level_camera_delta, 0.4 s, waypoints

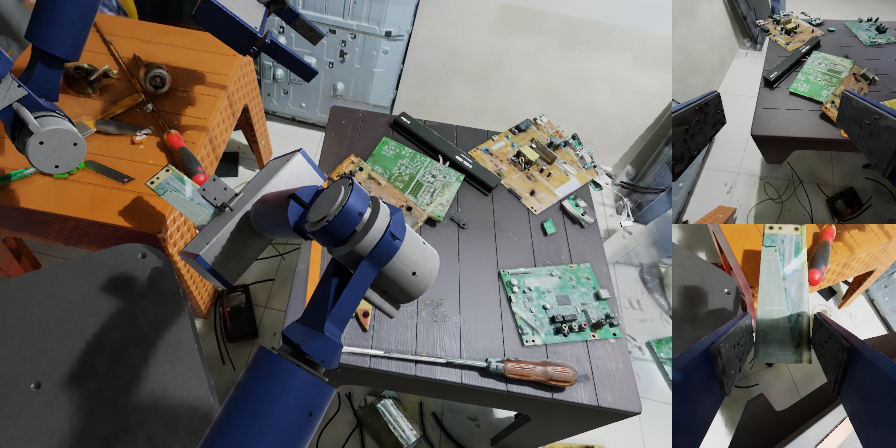R -116 479 313, -45 76 46, 59 -14 79, 44. L -6 415 587, 81 58 -7, -8 0 -100, 85. Camera 567, 7 84 55, 100 -8 0

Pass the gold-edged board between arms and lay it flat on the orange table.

R395510546505480496456 L502500497500500500501
